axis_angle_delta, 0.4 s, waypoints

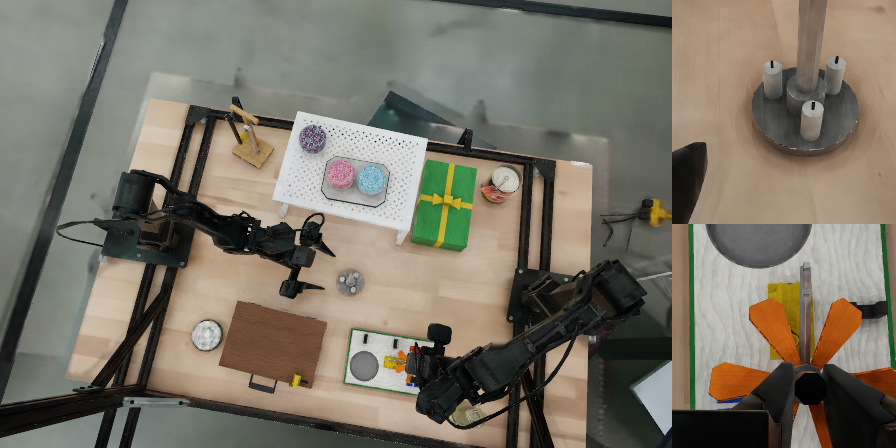R -197 -183 86, 1 43 -90, 100 -5 -1, 11. L -15 52 50, -14 -84 -53, -99 16 0, 79. Camera -198 -5 1147, 27 4 -96, 16 -99 0

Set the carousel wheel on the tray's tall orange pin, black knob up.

right position: -0.3 -0.2 -0.8; rotation: 0.70 0.15 -0.69 0.8; gripper: 0.0
left gripper: 7.9
